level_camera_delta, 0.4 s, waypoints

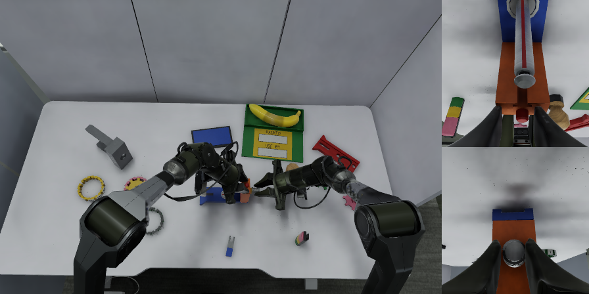R 129 895 319, -71 71 0, -1 -1 -100, 20. L 81 844 317, 56 83 -2, 2 1 100, 27. Camera 952, 2 89 46, 100 -2 0

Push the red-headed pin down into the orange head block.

R500500500500500500480 L507503502501500498473
